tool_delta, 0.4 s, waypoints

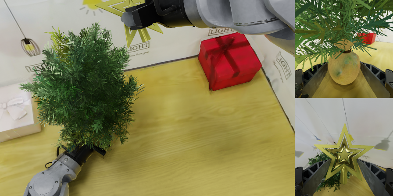R -18 388 376, -62 64 45, 74 27 62, 64. L -142 811 319, 49 17 85, 86 0 -50, 73. Camera 843, 0 89 45, 100 0 0

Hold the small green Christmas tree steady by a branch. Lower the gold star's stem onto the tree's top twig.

R528431503530535477488 L500500500500500500493
